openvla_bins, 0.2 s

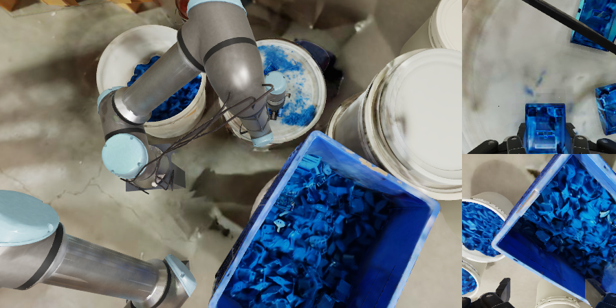R 120 431 429, 49 12 87, -11 -97 19, 87. L 202 -198 1174, 18 14 97, 18 -98 11, 47. Camera 1434, 0 -19 -98

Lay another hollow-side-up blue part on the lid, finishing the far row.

128 128 128 128 128 128 254 128 129 131 128 128 128 35
